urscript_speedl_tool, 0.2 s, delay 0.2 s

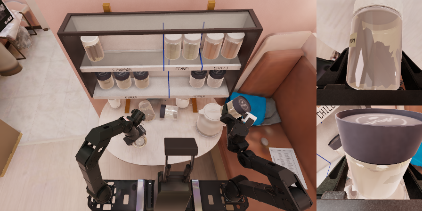R 329 751 479, 20 10 97, 82 52 -22, 84. L -130 927 416, 14 98 17, 78 -21 58, 80. Camera 1320, -2 82 57, 100 3 0

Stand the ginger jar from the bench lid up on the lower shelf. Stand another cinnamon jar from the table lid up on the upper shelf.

speedl(in_tool([-0.020, -0.050, 0.005, 0.15, -0.01, -0.13]), a=5) # right
rq_move(145) # right
speedl(in_tool([0.039, -0.026, 0.003, 0.01, 0.29, 0.15]), a=5) # left
rq_move(153) # left
